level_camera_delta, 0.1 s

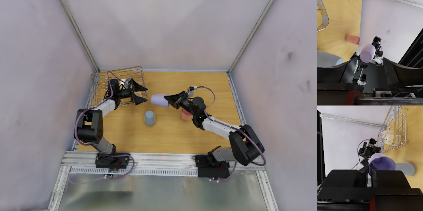R 47 695 475, -73 0 68, 9 99 9, 5. L -83 722 515, 94 14 30, 8 -98 20, 86. Camera 945, 0 86 52, 100 0 0

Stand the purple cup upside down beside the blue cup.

R497472500507502504495 L505485493503504494501
